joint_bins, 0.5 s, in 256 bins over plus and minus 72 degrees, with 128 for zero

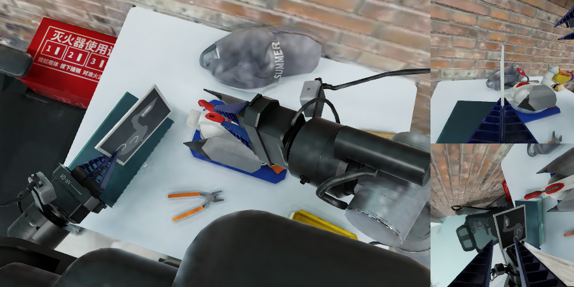R joints -36 -25 20 -135 -57 81 3, 319 80 310, 32 78 -54, -29 -46 -84, 35. L joints 47 42 -9 -107 7 -50 64, 226 274 181, 91 -40 6, -40 -90 16, 4. Camera 128 35 872, 25 8 -97, 29 -96 0

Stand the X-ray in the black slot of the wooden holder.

128 128 128 128 128 128 128 87 127 123 135 115 115 142 151 0
